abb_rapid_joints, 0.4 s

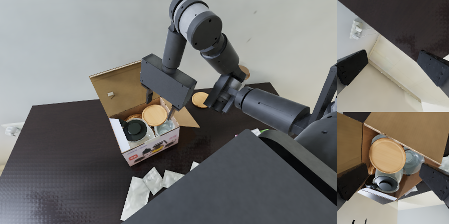R joints 159 -87 48 100 68 -125 -30, 424 -210 167, 7 20 -98, -95 -30 -12, 86. L joints -145 -62 134 -108 -53 116 27, 527 380 180, 22 0 -98, -97 -14 -21, 86. Torso joints 500. Base. Head -35 55. Camera 137 -47 601, 48 -33 -81, -57 -82 0
T_ROB_R: MoveAbsJ [158.9,-86.9,48.2,100.4,68.3,-125.2,-30.2], vmax, fine, tool0;
T_ROB_R: g_MoveTo 86.0;
T_ROB_L: MoveAbsJ [-144.5,-62.3,134.3,-108.4,-52.5,115.5,27.1], vmax, fine, tool0;
T_ROB_L: g_MoveTo 85.8;
Set_torso [499.9];
Set_base [0.0,0.0,0.0];
Set_head [-34.9,54.5];

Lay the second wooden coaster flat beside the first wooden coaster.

T_ROB_R: MoveAbsJ [158.9,-95.4,42.4,94.2,60.7,-123.6,-29.0], vmax, fine, tool0;
T_ROB_L: g_MoveTo 86.0;
